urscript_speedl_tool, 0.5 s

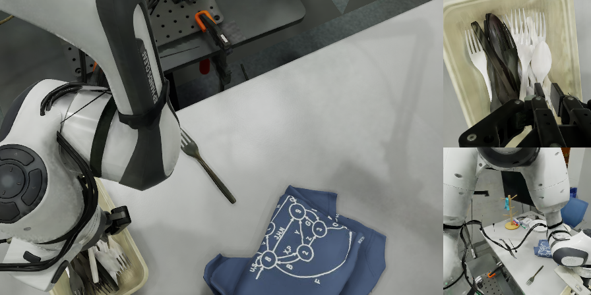R -200 739 112, -2 100 1, 94 2 35, 15. Camera 808, 0 94 34, 100 0 0

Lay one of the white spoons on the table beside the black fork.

speedl(in_tool([-0.002, -0.002, 0.024, 0.00, -0.01, 0.01]), a=5)
rq_move(210)
